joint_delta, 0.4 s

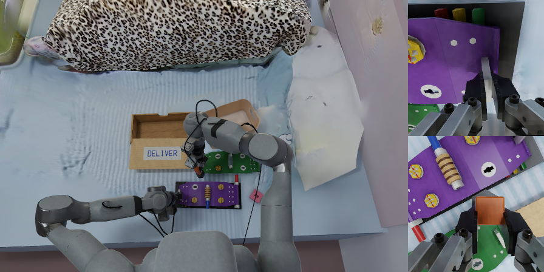R joints 34 84 -97 65 34 11 -72, 443 2 150, -29 0 -96, 51 85 -15, 24. L joints -2 -40 81 -114 58 -2 44, 360 99 34, 32 -25 -91, 5 97 -25, 7. Camera 55 -22 1418, 40 -1 -91, -3 -100 -1

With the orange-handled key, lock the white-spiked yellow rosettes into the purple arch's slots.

R493503538565483406511476 L500500500500500500500493
